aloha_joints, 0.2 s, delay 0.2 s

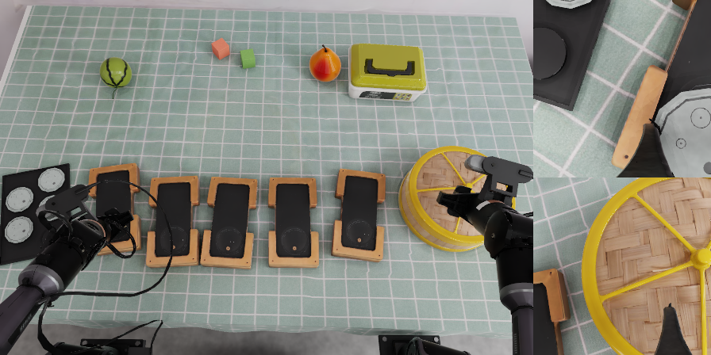R joints -15 66 -44 2 38 5, 279 -387 162, 56 -18 -81, -31 -95 0, 43. L joints -8 73 -30 33 34 -65, 252 324 67, 38 21 -90, 50 -86 1, 53. Camera 9 -4 872, 40 -1 -91, -1 -100 1
[-0.134, 1.272, -0.526, 0.572, 0.595, -1.137, 0.53, -0.270, 1.150, -0.767, 0.031, 0.671, 0.079, 0.44]

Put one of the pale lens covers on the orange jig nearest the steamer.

[-0.458, 1.292, -0.541, 0.641, 0.661, -1.306, 0.40, -0.339, 1.392, -0.933, 0.046, 0.726, 0.057, 0.42]
